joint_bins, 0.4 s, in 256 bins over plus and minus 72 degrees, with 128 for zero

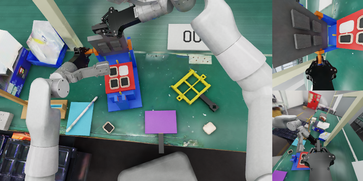R joints 66 33 -44 -72 31 20 62, 571 -22 362, 26 90 -36, 95 -17 26, 13. L joints -40 18 31 -82 48 6 -52, 637 72 180, 73 -41 -55, -56 11 -82, 15. Camera 142 -60 857, 37 0 -93, -31 -94 -12

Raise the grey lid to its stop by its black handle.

128 128 128 128 128 128 128 114 128 128 128 128 128 128 129 122
